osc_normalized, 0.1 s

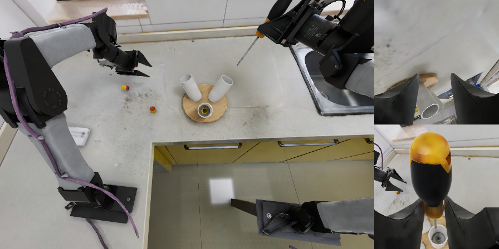R 487 -155 275, 72 69 -2, 60 -65 -47, 24. L 490 248 82, 34 -34 -88, 91 -13 40, 42. Camera 47 9 555, 40 8 -91, 10 -99 -5

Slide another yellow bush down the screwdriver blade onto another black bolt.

[0.000, 0.000, 0.000, 0.000, 0.000, 0.000, 1.00, -0.034, 0.071, -0.021, 0.044, 0.077, 0.040, 0.00]
